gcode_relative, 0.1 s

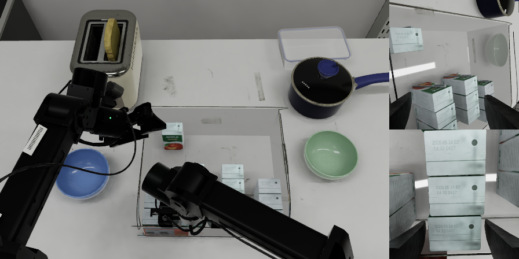R 216 18 78, 12 -2 -99, -3 -100 2, 64. L 378 106 196, 21 -71 -67, -10 -70 70, 70. Camera -24 6 898, 50 1 -87, 0 -100 -1

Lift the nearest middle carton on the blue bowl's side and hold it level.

T1 G91 G1 X0.4 Y-0.5 Z0.1 A0.0 B0.0 C0.0 S38.9
T2 G91 G1 X0.0 Y0.0 Z0.0 A0.0 B0.0 C0.0 S69.5
